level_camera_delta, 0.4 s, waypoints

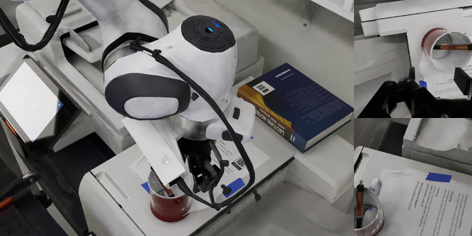R 23 663 501, -5 99 10, -52 -11 85, 61. Camera 832, 0 71 70, 100 0 0

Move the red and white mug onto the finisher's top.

R490484498499501502526
